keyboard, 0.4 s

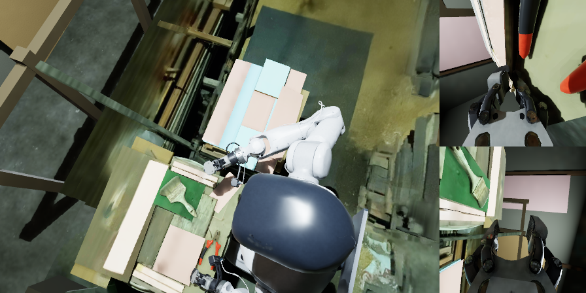R -56 1089 183, -90 17 -41, -16 -99 -6, 60. L -122 1267 -280, -82 50 28, 47 87 -16, 4. Camera 1296, 0 96 26, 100 0 0

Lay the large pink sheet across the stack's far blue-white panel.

R> x1 L> d1 w1 z21
